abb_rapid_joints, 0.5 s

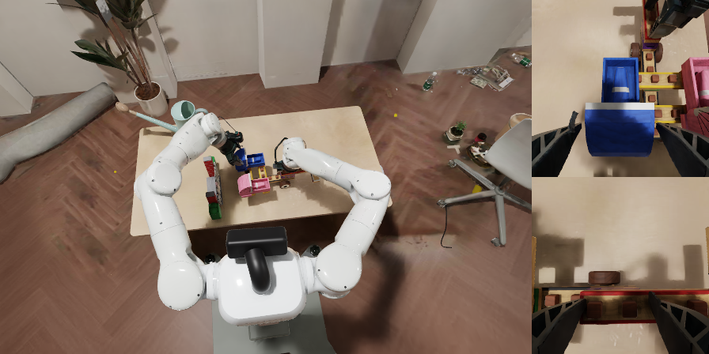R joints -5 -52 -11 -85 141 38 -55, 511 -143 118, 27 3 -96, 11 -99 0, 60. L joints -17 -72 48 -57 -75 14 -56, 556 69 193, 4 -42 -90, -99 -12 1, 75. Camera -138 -21 1304, 46 -1 -89, -6 -100 -2
T_ROB_R: MoveAbsJ [-4.6,-51.9,-11.4,-85.0,140.9,38.5,-55.3], vmax, fine, tool0;
T_ROB_R: g_MoveTo 60.0;
T_ROB_L: MoveAbsJ [-17.2,-71.8,47.5,-56.5,-75.3,13.6,-55.5], vmax, fine, tool0;
T_ROB_L: g_MoveTo 75.2;

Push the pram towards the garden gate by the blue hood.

T_ROB_R: g_MoveTo 60.9;
T_ROB_L: MoveAbsJ [-15.5,-72.2,47.7,-55.9,-75.1,12.8,-54.4], vmax, fine, tool0;
T_ROB_L: g_MoveTo 71.8;
